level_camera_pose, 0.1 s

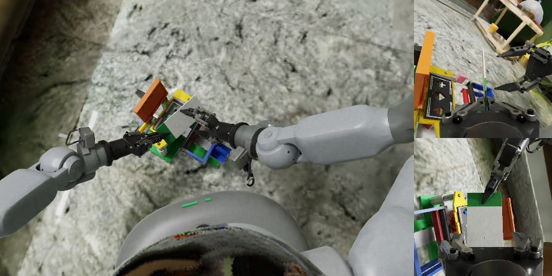R -50 1002 296, -72 58 39, -41 -80 43, 86. L -115 1025 265, 83 40 38, 55 -60 -57, 3. Camera 1261, 0 97 24, 100 0 0
R488751324428558539459420543086 L471756316583540538555440443003

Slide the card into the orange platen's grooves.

R492748322428558538458420544086 L471756316583540538555440443000
